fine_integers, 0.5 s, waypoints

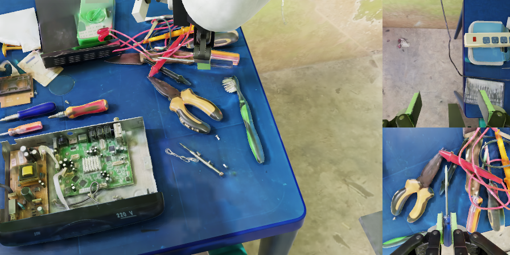R 417 -218 69, 1 2 -100, 93 -37 0, 14. L 350 530 400, 47 -2 -88, 0 -100 3, 87. Camera -109 -53 709, 52 -14 -85, -27 -96 -1
41716,-21758,6890,-25896,-17595,-353,1357,34973,52998,39974,30239,119,7560,8736

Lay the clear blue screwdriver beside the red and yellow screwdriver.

42556,-8624,6374,-22869,-21520,-27,38,34973,52999,39978,30238,120,7562,8746
